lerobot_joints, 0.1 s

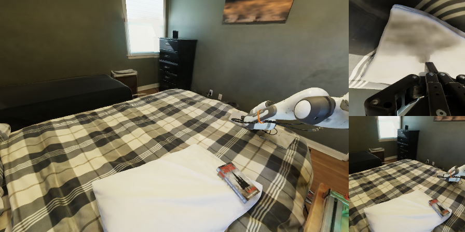R joints -47 83 1 -58 -3 182 1, 611 -624 107, 47 -46 -75, 71 70 0, 0. Camera 263 485 710, 64 -57 -52, -64 -77 5
{"j1.pos": -46.5, "j2.pos": 82.8, "j3.pos": 0.9, "j4.pos": -57.7, "j5.pos": -3.3, "j6.pos": 182.4, "j7.pos": 1.1, "grip.pos": 0}

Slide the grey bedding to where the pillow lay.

{"j1.pos": -46.9, "j2.pos": 82.3, "j3.pos": 0.0, "j4.pos": -61.7, "j5.pos": -2.9, "j6.pos": 184.1, "j7.pos": 1.6, "grip.pos": 0}
